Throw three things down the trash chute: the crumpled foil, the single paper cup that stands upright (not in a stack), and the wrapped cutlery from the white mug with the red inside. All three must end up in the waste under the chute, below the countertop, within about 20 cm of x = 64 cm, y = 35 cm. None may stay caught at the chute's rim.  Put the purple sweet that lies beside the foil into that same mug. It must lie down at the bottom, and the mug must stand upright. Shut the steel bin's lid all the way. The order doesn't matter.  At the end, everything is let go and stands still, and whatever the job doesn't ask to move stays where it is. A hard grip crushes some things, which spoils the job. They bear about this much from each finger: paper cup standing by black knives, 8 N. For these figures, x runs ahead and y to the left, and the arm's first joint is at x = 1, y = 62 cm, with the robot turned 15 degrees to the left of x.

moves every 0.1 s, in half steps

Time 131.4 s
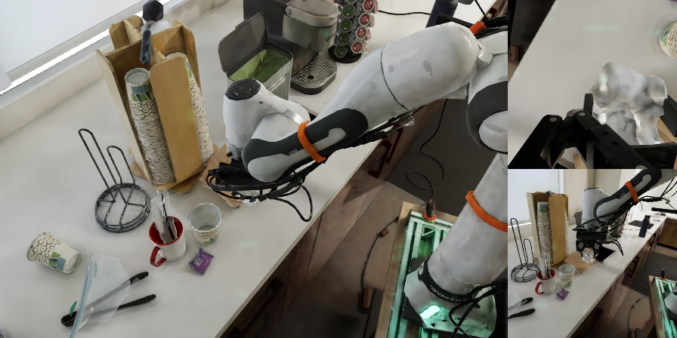C551 R491710406502600499400502509066e585586364

R526508586502508504490
R526510586502508504490
R524512586500508504490
R522514588500508504490
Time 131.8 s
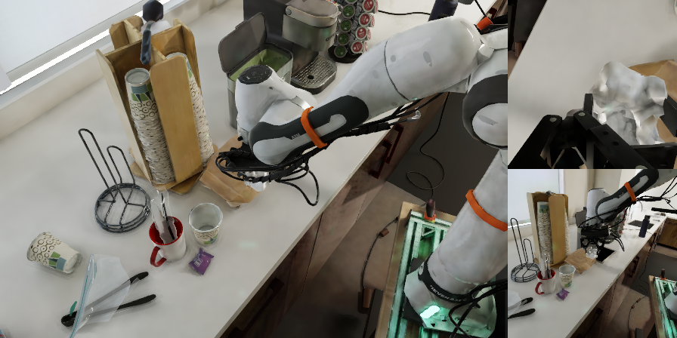C551 R498711417502600499401502514066e586586366

R520516591500508504490
R516516593502508504490
R512518593502508504490
R511518595502508504490
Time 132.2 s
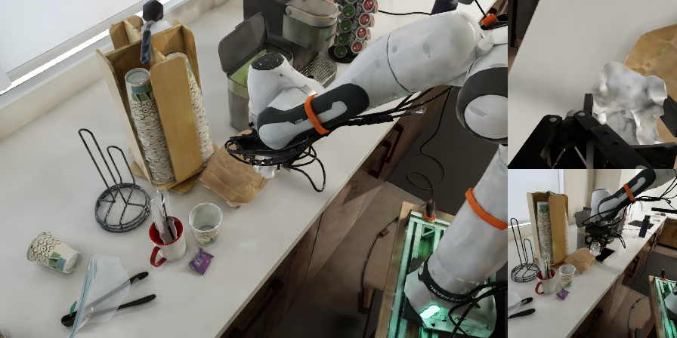C551 R504711428502600499402502519066e587586369

R511520599502508504490
R511520601502508504490
R511520603502508504490
R511520603502508504490
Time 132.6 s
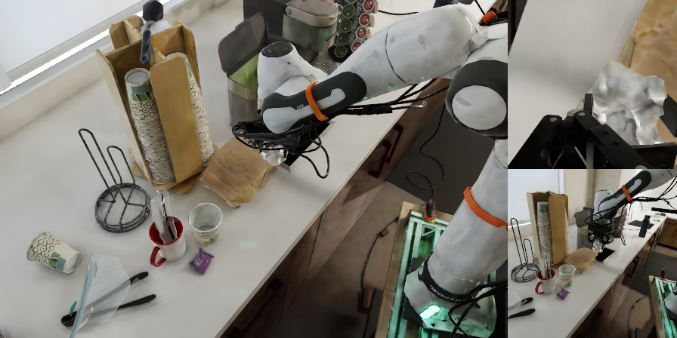C551 R509712440501600499403502523066e586587373

R511520603502508504490
R513522601502508502490
R513522601502508502490
R513524601500508502490
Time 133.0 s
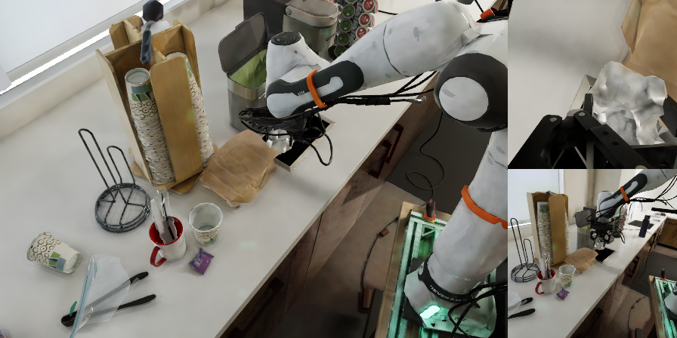C551 R514713453501600499404501528066e585589378

R515526603500508502490
R515532601500510502490
R517536597500510500490
R514546591500508500490
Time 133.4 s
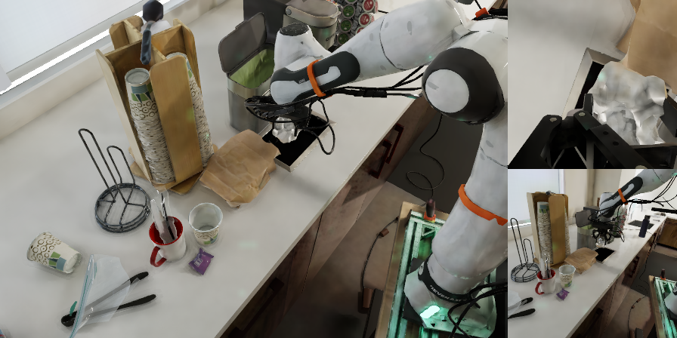C551 R518716465500600499406500533066e584592384

R512552587500506500490
R509558583500506500490
R507562578
R502552564
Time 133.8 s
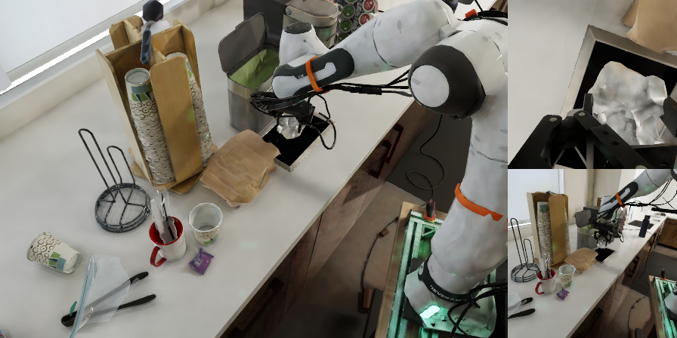C551 R522721473501600498407501536066e582596390

R497550556
R494548551504502502490
R494544549
R496540545
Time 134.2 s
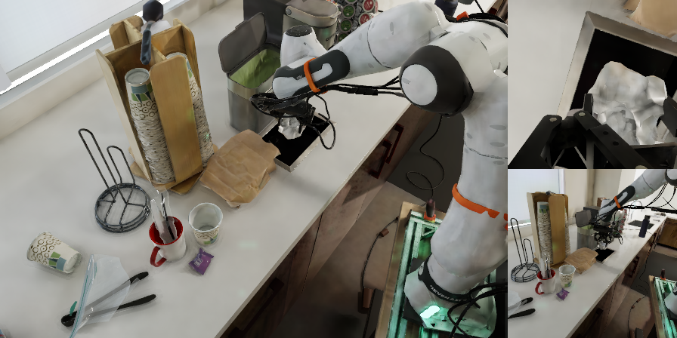C551 R523726477501600498407501537066e581599394

R496538541
R495536539
R495534537504502502490
R495534537
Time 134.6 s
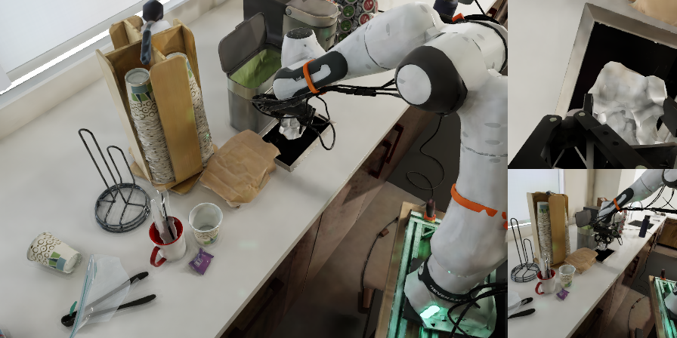C551 R524729479501600498407501538066e580601396

R495534537
R493532535
R493528531504500502523
R493522529504500502523
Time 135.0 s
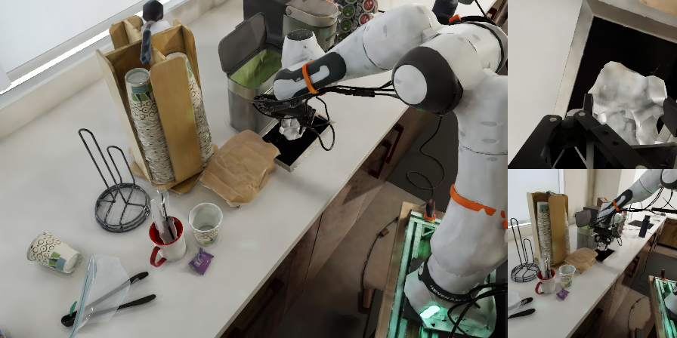C551 R525731480501600498408501539070e580602397

R492518527504500502523
R492516525504500502515
R492518525504500502506
R494518521
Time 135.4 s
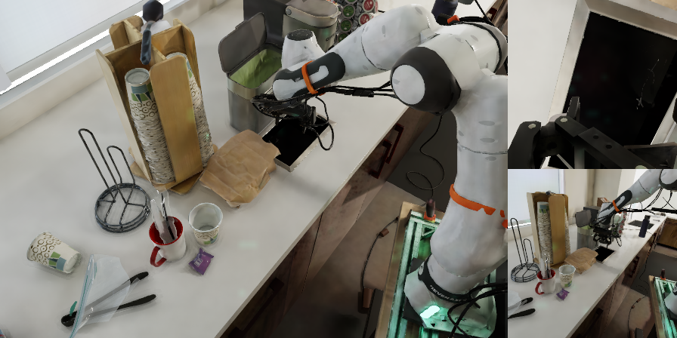C551 R524732482500600499408500539089e579603398

R495514514
R497508508
R496500502
R498496498
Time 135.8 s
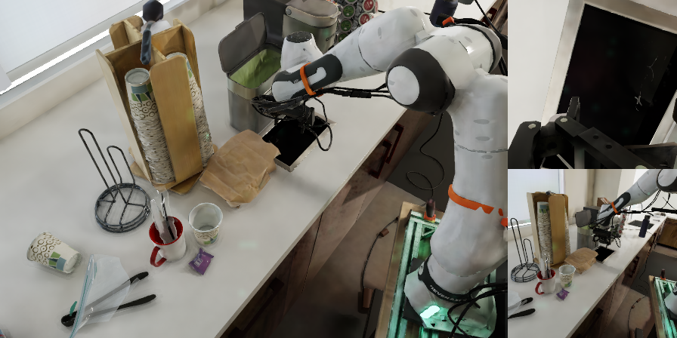C551 R524734484500600500408500539089e578605400

R500494496
R502496496
R501496494
R501496494
R501496494
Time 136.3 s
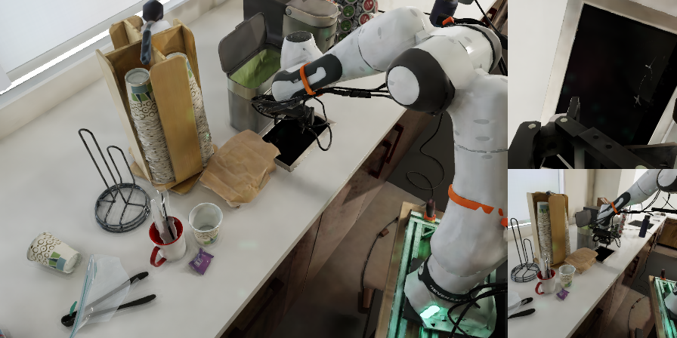C551 R523734484499600500408500539089e578605400

R502496496
R504496496
R504496496
R506496497
R504498496
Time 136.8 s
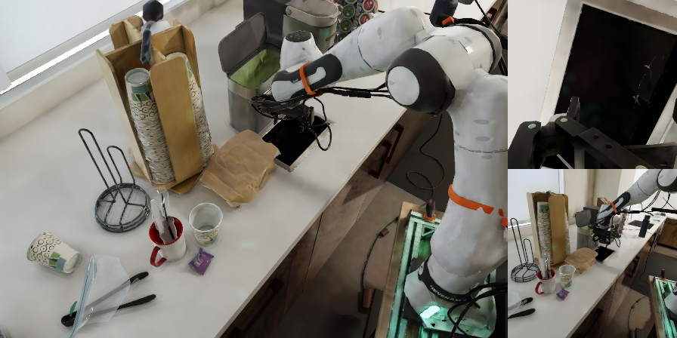C551 R523733484499600500408499539089e578604400

R504498496
R503500494
R504500496
R504500496
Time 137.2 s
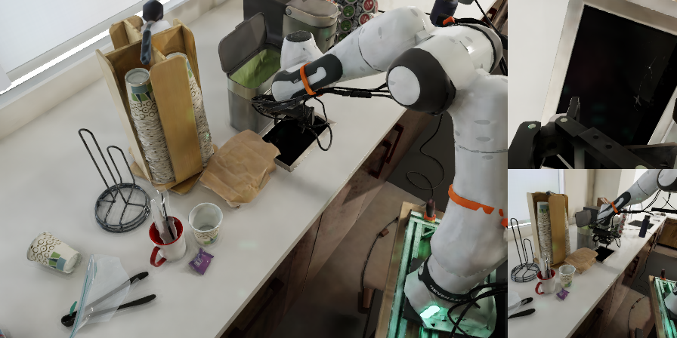C551 R523733484500600500408500539089e578604399

hold
hold
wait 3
R484486483500496500500
R469472467500492500500
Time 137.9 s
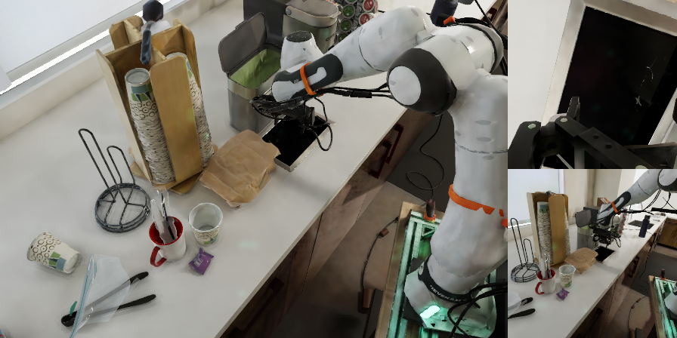C551 R523732483500600500408500538089e578603398

R453458448500488500500
R444450435502484500500
R461462447500488498500
R463464447502488498500
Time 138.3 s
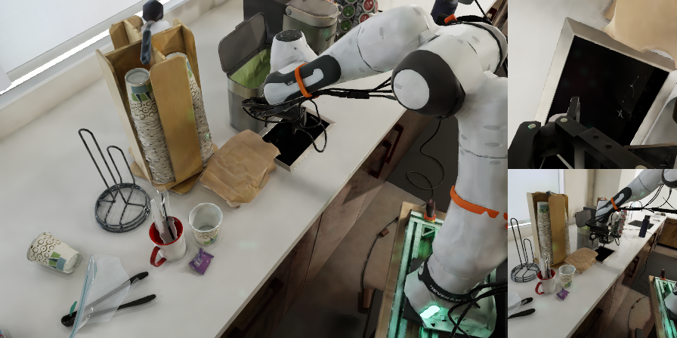C551 R515726475499600500405499532089e578600393

R465468447502488498500
R457468442502486498500
R450468434502484498500
R448468432502484498500
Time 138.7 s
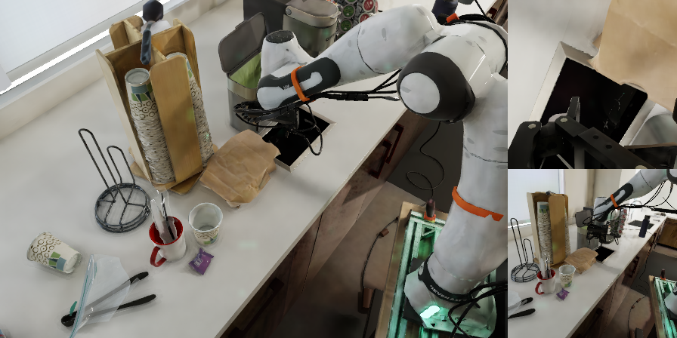C551 R508722467499600501403498524089e578597389

R448468432504484498500
R450470434504486498500
R450472436504486496500
R450472436504488496500
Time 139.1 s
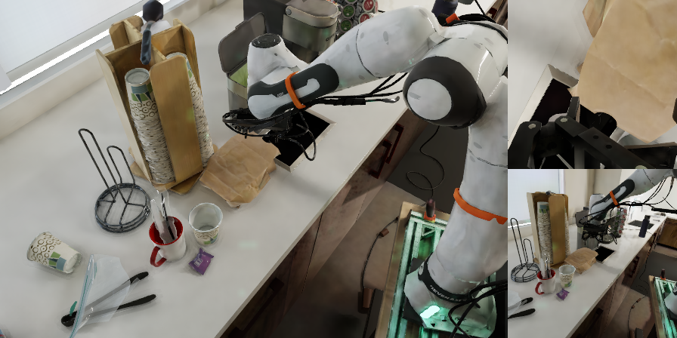C551 R499717456498600501401498515089e577595384

R448472438504488498500
R446472439504488498500
R448470438504488498500
R448470438504488498500
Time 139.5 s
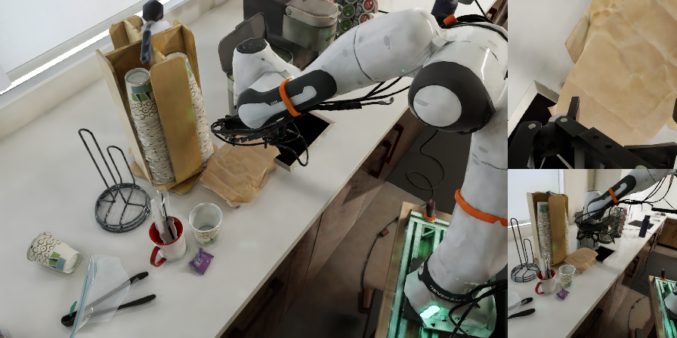C551 R490713446498600502400498507089e576594380

R446470439504488498500
R445470441506488497500
R443470441506488497500
R441470443506488497500
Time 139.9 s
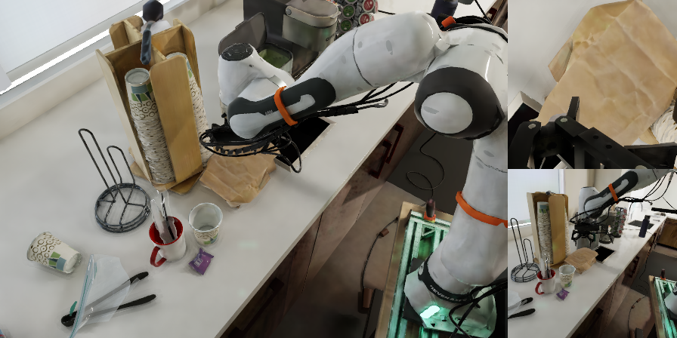C551 R483709436498600503400498498089e576592376

R439470443504488498500
R437468445504488498500
R435468448504488498500
R435468448504488498500
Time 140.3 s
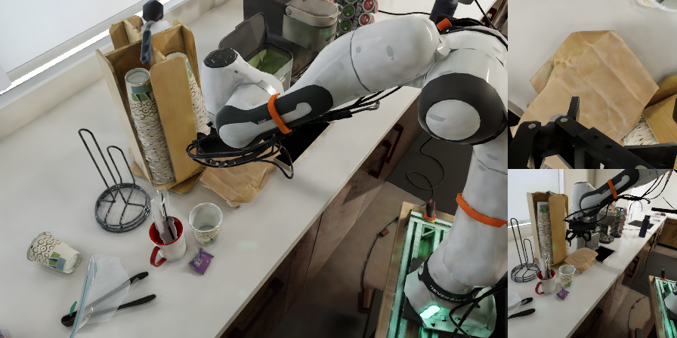C551 R474705425498600503401498490089e574592374

R433470448504488498500
R431472448506488497500
R429474448506488497500
R427480448504488498500
